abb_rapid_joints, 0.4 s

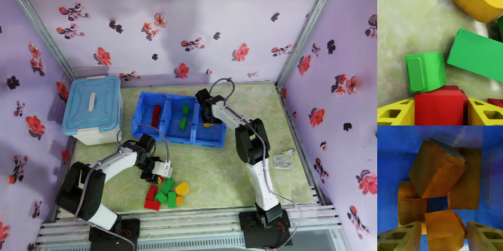R joints 23 133 110 -52 17 31, 484 -149 48, 33 -18 -93, -18 -98 12, 39. L joints -26 93 49 -41 24 78, 212 123 30, -11 -40 -91, -96 27 0, 42. Camera -105 -3 953, 53 -2 -85, -6 -100 -2
T_ROB_R: MoveAbsJ [23.4,132.7,109.5,-52.3,17.4,30.7], vmax, fine, tool0;
T_ROB_R: g_MoveTo 39.2;
T_ROB_L: MoveAbsJ [-26.3,92.8,48.6,-40.5,24.0,78.4], vmax, fine, tool0;
T_ROB_L: g_MoveTo 41.9;

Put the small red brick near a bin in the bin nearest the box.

T_ROB_R: MoveAbsJ [26.8,124.7,113.2,-67.0,14.0,23.0], vmax, fine, tool0;
T_ROB_R: g_MoveTo 38.1;
T_ROB_L: MoveAbsJ [-26.2,88.9,54.4,-53.1,23.1,78.0], vmax, fine, tool0;
T_ROB_L: g_MoveTo 0.0;
